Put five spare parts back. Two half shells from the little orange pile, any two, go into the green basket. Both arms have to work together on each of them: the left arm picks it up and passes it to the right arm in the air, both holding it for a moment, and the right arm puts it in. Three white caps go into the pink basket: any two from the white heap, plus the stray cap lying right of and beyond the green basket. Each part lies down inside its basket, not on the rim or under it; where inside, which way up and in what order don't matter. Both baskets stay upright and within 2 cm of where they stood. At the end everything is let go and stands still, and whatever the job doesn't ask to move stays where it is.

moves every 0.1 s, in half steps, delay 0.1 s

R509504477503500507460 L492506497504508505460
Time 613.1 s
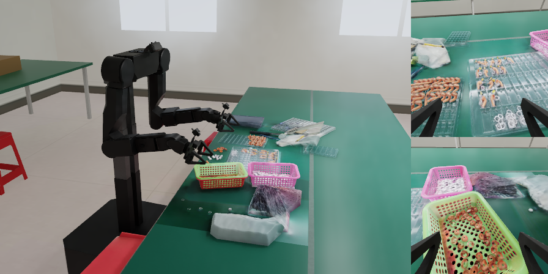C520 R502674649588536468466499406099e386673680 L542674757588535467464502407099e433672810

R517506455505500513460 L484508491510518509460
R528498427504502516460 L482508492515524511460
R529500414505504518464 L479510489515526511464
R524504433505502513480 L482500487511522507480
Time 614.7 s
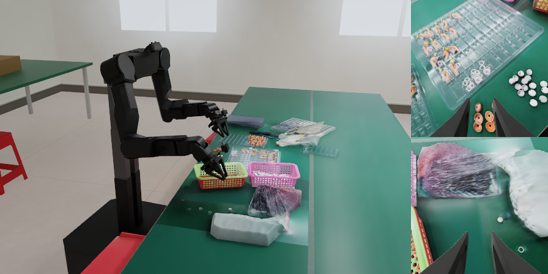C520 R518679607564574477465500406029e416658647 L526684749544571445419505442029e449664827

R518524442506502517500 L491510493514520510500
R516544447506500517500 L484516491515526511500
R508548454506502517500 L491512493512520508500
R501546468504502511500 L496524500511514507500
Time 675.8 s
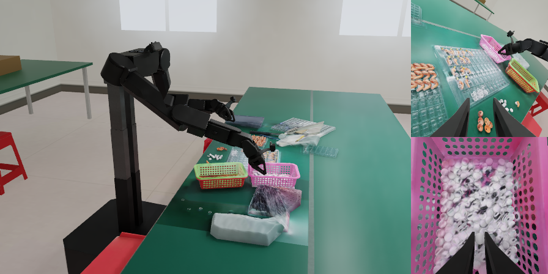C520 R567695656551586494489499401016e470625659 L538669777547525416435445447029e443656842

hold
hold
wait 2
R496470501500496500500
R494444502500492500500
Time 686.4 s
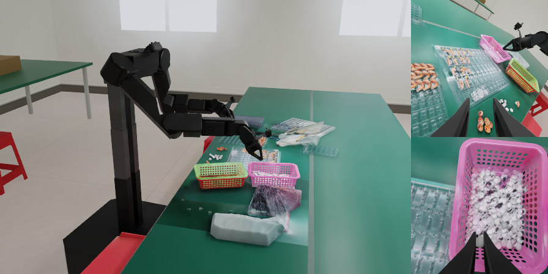C520 R564682665553585496496498400009e462633655 L538669777547525416435445447029e443656842

R515544488503510503500
R510536492503508503500
R512518493503506501500
R514506497
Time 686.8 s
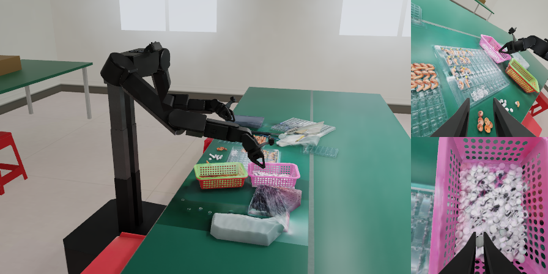C520 R566691662551586494491498400009e466630658 L538669777547525416435445447029e443656842

R511504502
R508506505
R507508506502502499500
R508504505
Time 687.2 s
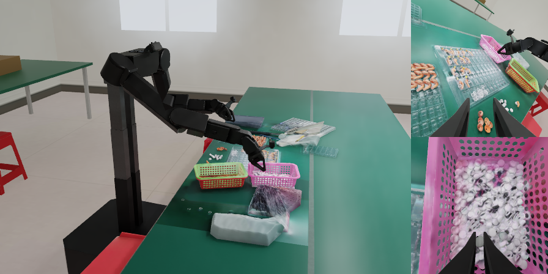C520 R567694661551586493490498401009e468629660 L538669777547525416435445447029e443656842

R511502507502502499500
R510498505
R508494505
R508490505
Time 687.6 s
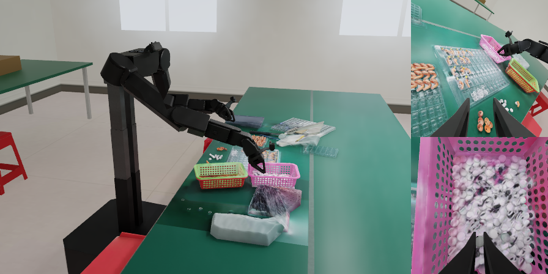C520 R567697661550586493489498401009e470628662 L538669777547525416435445447029e443656842

R508490505
R508490505
R508490505
R508490505
R508492505
R503496503
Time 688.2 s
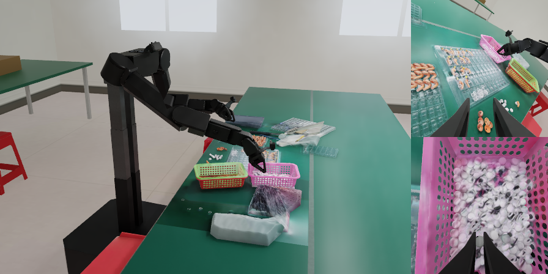C520 R568696662551586493489499401009e470627662 L538669777547525416435445447029e443656842

hold
hold
hold
R499502498500502500521
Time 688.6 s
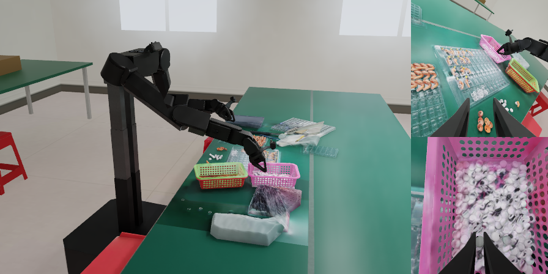C520 R568695662551586493489499401009e470627663 L538669777547525416435445447029e443656842

R499502496500502500521
R499502498500500500514
hold
hold
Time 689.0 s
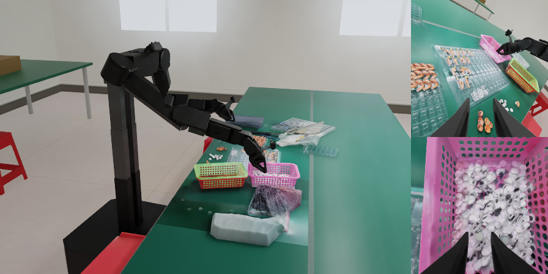C520 R568695662551586493489499401028e470627662 L538669777547525416435445447029e443656842

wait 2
R494478502
R490456502
R488422507500496494500
R476410494
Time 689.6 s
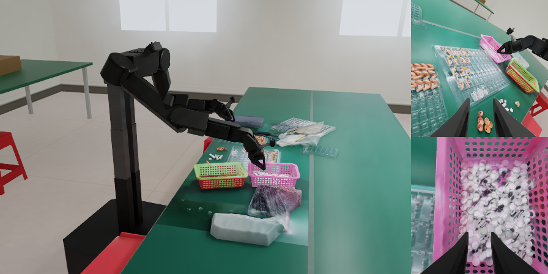C520 R566691664549587494488499401028e467629660 L538669777547525416435445447029e443656842

R466410496499498492500
R460416502497498493500
R465434505498496494500
R473450502498496494500
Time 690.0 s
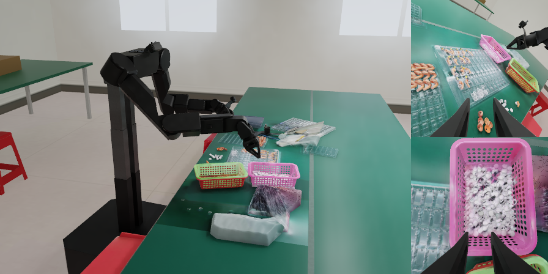C520 R559676665549587494488500401028e460634652 L538669777547525416435445447029e443656842

R485474493
R489492487
R492504486
R492504484
